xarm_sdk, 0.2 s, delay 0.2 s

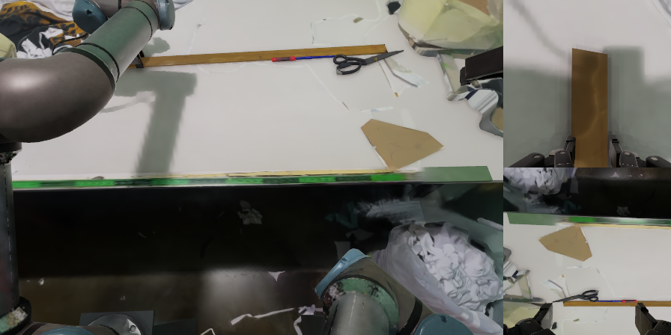R 371 -352 436, 49 0 -87, -2 100 -2, 88. L 824 338 14, 0 1 -100, 100 4 0, 39. Camera 76 10 778, 42 -3 -91, -3 -100 1
right.set_servo_cartesian([371.5, -352.3, 436.4, -179.0, 29.1, -178.5])
right.set_gripper_position(850)
left.set_servo_cartesian([823.8, 337.9, 14.0, -179.8, -0.4, 92.4])
left.set_gripper_position(375)

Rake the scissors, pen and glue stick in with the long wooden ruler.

left.set_servo_cartesian([814.7, 336.0, 17.1, -179.7, 0.1, 90.6])
left.set_gripper_position(0)
